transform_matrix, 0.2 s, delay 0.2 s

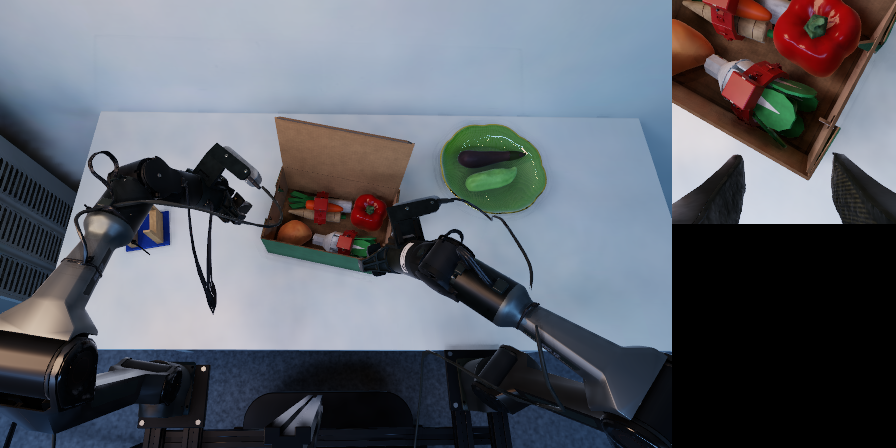R 220 -108 156, 37 23 -90, 28 -95 -13, 47. L 318 170 167, 26 -37 -89, 68 72 -10, 41. Camera -2 -2 863, 36 -2 -93, -1 -100 2
right matrix: 0.888 0.277 0.367 0.220 0.203 -0.952 0.227 -0.108 0.412 -0.127 -0.902 0.156; gripper: 0.047
left matrix: -0.681 0.683 0.265 0.318 0.580 0.723 -0.375 0.170 -0.448 -0.102 -0.888 0.167; gripper: 0.041

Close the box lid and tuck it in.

right matrix: 0.883 -0.135 0.449 0.302 -0.281 -0.919 0.276 -0.077 0.376 -0.371 -0.849 0.246; gripper: 0.024
left matrix: -0.873 0.336 0.353 0.422 0.121 0.851 -0.511 0.145 -0.472 -0.403 -0.784 0.244; gripper: 0.003
